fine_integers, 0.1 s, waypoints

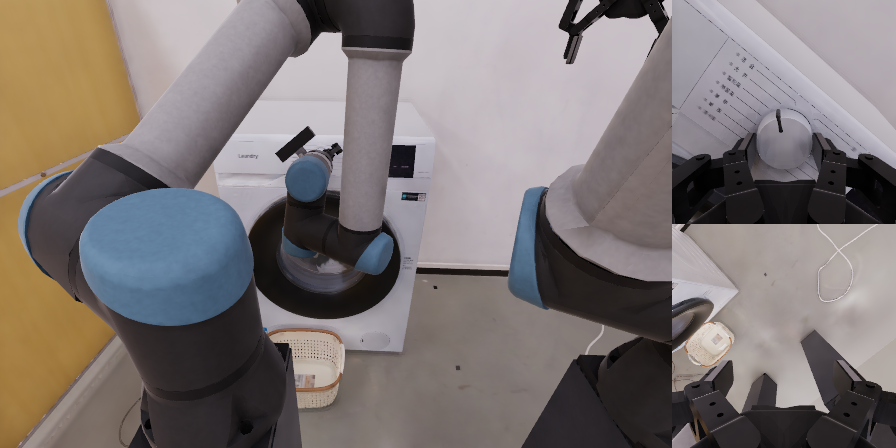R 337 -257 1063, 2 -1 -100, -67 -74 -1, 85. L 604 188 805, 97 0 -24, 15 -78 61, 49. Camera -211 109 1114, 85 4 -52, 5 -100 0
33742,-25725,106323,29254,-11336,417,8496,60378,18821,80496,20650,7352,16229,4914

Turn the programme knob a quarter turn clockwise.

33739,-25724,106316,29254,-11336,415,8497,60371,18823,80509,20894,7038,16401,3905
